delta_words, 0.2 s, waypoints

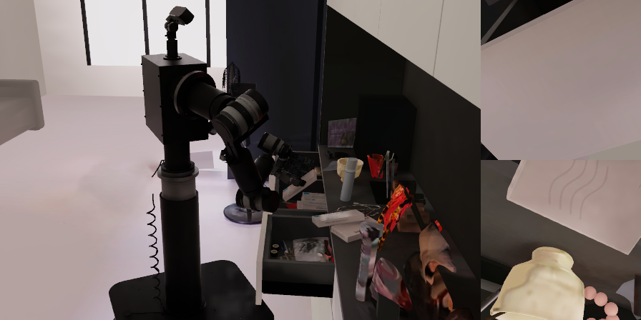R 274 792 1943, 87 44 -24, -34 18 -92, 60, tips -107 -48 142, -135 -142 131, -100 -150 131, -68 -159 128. L 55 904 2381, 73 30 62, 64 4 -77, 114, tips -112 41 144, -161 174 130, -135 196 130, -109 215 121. Base. Camera 821, 0 34 94, 100 0 0

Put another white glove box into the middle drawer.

R left 2 down 34 away 5 tipaway 0 close 2t500500500i500500500m500500500r500500500 L right 0 tipaway 0t500500500i500500500m500500500r501499500 B500500500
